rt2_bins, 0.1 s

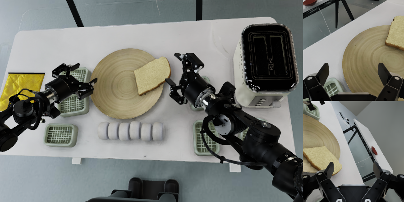R 483 -154 196, 75 59 -29, 57 -38 73, 87. L 518 162 112, 72 -46 -51, -62 -77 -18, 87. Camera 146 -202 863, 32 15 -94, 3 -99 -15

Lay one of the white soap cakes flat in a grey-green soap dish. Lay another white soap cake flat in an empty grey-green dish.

0 112 131 119 126 144 137 0 110 124 125 134 133 106 0
